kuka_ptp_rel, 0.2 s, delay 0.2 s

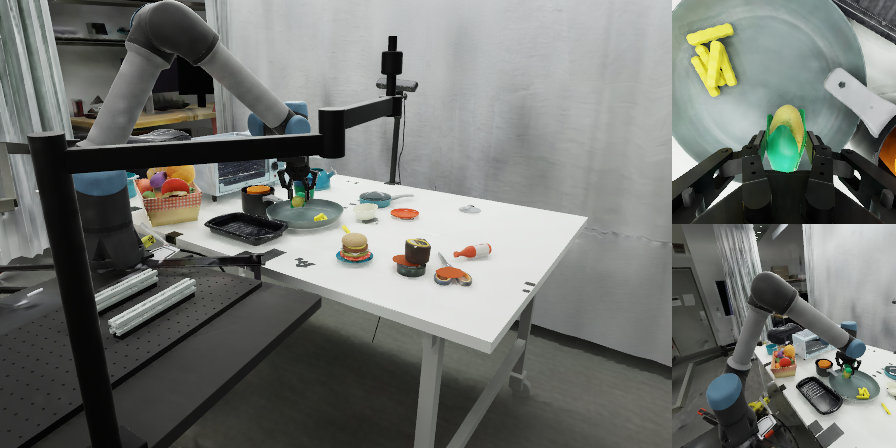R joints -197 -58 100 -132 -90 138, 631 -59 68, 1 -1 -100, -41 91 -1, 43. Camera -576 -1071 524, 77 55 -33, 58 -81 0

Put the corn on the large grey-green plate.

PTP_REL {A1 0.02, A2 0.20, A3 -0.10, A4 -0.04, A5 -0.01, A6 0.01}
GRIP(8.4)
